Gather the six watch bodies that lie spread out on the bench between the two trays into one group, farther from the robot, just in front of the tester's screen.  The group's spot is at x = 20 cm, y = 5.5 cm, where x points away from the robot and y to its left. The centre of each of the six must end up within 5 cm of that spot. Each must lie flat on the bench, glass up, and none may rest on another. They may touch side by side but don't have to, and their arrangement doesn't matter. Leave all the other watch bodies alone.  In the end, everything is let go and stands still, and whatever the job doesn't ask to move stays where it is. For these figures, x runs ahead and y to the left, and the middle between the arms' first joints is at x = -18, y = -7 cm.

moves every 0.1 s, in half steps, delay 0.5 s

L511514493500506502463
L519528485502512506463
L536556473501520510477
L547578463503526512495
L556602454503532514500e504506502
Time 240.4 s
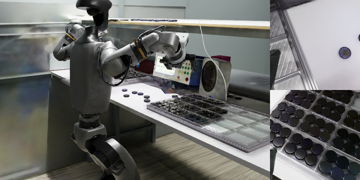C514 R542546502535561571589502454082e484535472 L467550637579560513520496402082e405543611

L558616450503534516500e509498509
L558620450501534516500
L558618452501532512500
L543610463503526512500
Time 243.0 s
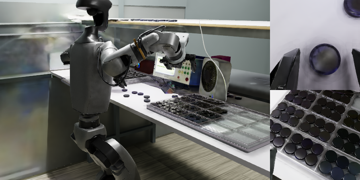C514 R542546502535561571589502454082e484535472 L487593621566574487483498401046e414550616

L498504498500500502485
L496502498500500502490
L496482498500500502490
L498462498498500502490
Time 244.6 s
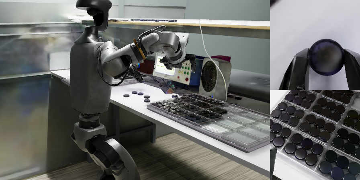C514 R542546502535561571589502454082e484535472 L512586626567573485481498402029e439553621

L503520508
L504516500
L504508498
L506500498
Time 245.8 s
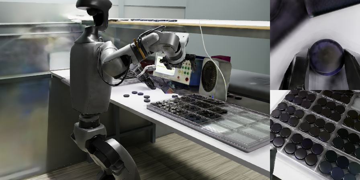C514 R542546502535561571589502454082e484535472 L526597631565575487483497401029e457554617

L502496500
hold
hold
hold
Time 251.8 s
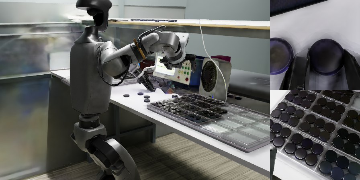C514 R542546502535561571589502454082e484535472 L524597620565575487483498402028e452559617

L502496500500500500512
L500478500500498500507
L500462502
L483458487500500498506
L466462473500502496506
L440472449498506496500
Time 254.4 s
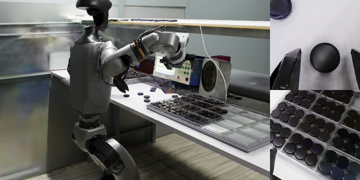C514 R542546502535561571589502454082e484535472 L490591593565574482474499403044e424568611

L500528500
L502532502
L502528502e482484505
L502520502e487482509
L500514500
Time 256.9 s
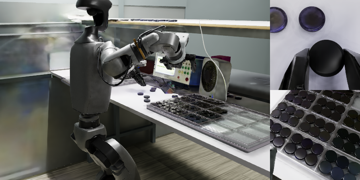C514 R542546502535561571589502454082e484535472 L513590621564575484480497402029e441554621

L508500505
L506496504
L504496502
L504496502
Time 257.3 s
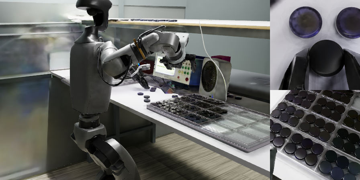C514 R542546502535561571589502454082e484535472 L517596628564576486483497402029e447555620

L504496502
L504496502
L502496502
hold
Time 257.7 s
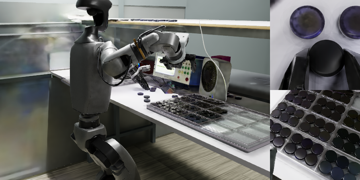C514 R542546502535561571589502454082e484535472 L518597628565575486482498402029e447556620

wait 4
L502498500500500500514
L502496500502500500511
L502478502502500500507
L502462500
L490456469500504498506
L479460438498506498506
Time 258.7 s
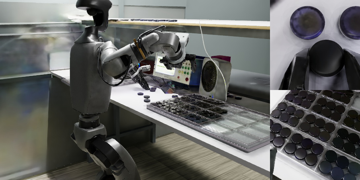C514 R542546502535561571589502454082e484535472 L518597628565575486482498402030e447555620

L463472399496512498500
L453484376496516498500
L456498384498514498500
L463508401500512498500
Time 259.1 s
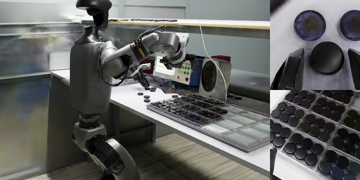C514 R542546502535561571589502454082e484535472 L518594628564576488482499402040e446555620

L480506440500508498500
L490502473
L499498492
L498502494
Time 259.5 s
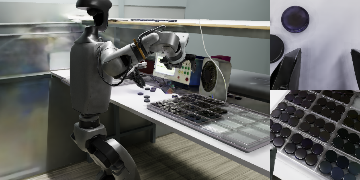C514 R542546502535561571589502454082e484535472 L511591612563576483476498403044e441557620

L498502494
L498502494
L498502494
hold
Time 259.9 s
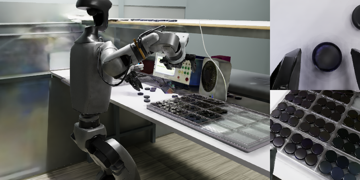C514 R542546502535561571589502454082e484535472 L507591603563575481472499404044e439561618

hold
hold
hold
hold
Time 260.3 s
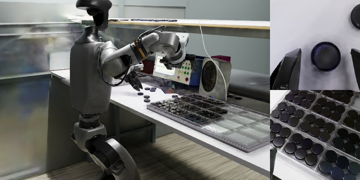C514 R542546502535561571589502454082e484535472 L507591602563575481472499404044e439561618

L502512500
L502526500
L502534502
L500534504
L502524502
L500518502
L500510502500500500474
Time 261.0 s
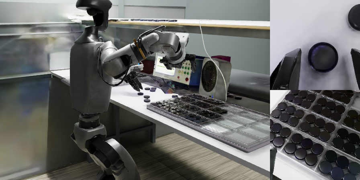C514 R542546502535561571589502454082e484535472 L507592602564575480472498404044e438561618

L498506502500500500474
L496504502502500502485
L496502504502500504490
L496482504502500504490
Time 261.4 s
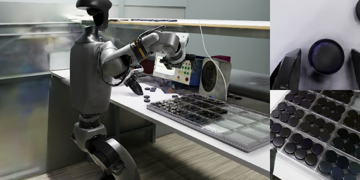C514 R542546502535561571589502454082e484535472 L508597602564574480472498404044e437563617

L496462504502500504490
L500456524
L503462546502496500490
L506476583500490502490
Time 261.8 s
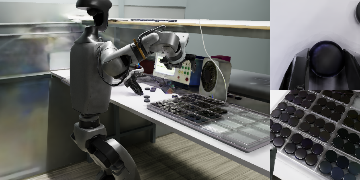C514 R542546502535561571589502454082e484535472 L508597602565574480472498404029e437563617

L513482601500488500490
L515494619502488500490
L511508617502490500490
L508520605504490500490
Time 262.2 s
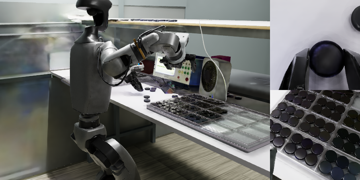C514 R542546502535561571589502454082e484535472 L508591605563575481472498404029e439559619

L505526589504490500490
L502528554504494500490
L500528528
L499524512
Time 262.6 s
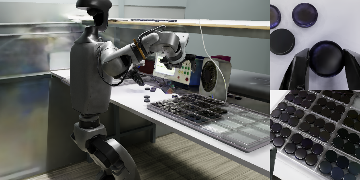C514 R542546502535561571589502454082e484535472 L510589620565574483478497403029e439554621

L500522506
L500512506
L500504506
L498502506
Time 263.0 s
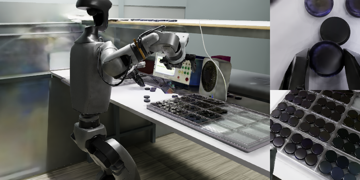C514 R542546502535561571589502454082e484535472 L511593632565574486482497402029e441553622

L498502506
L498500506
L498500506
L498500504
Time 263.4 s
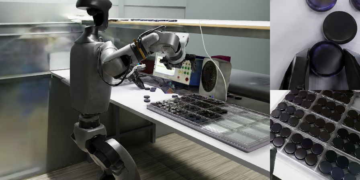C514 R542546502535561571589502454082e484535472 L511597633566574486482497402029e441555621

L500500504
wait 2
L500498502500500502514
L500498502500500502511
L500480500500500500507
L500462500
L504458474498504498507
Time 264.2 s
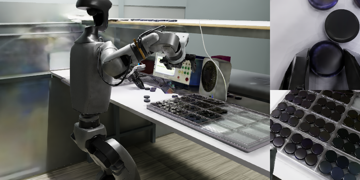C514 R542546502535561571589502454082e484535472 L511597633565574487482498402029e441555621

L508464448498506498507
L511474413498512498500
L510480392498516500500
L511486372498518500500
